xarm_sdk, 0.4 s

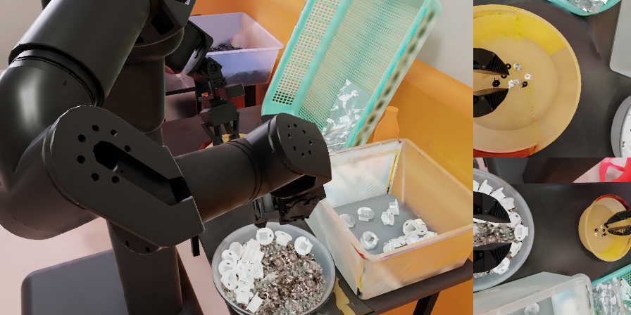R 187 -257 117, 10 49 -87, 98 -21 0, 29. L 237 71 27, 8 -49 -87, -99 -17 0, 19. Camera -104 -782 686, 31 75 -58, 92 -39 0
right.set_servo_cartesian([187.1, -256.8, 117.4, -179.9, -30.0, 78.0])
right.set_gripper_position(259)
left.set_servo_cartesian([237.5, 71.1, 26.5, -179.9, -30.0, -80.5])
left.set_gripper_position(174)

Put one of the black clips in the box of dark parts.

right.set_servo_cartesian([187.1, -256.9, 117.3, -179.8, -30.0, 78.0])
right.set_gripper_position(256)
left.set_servo_cartesian([237.5, 71.3, 24.0, -180.0, -30.0, -80.4])
left.set_gripper_position(0)
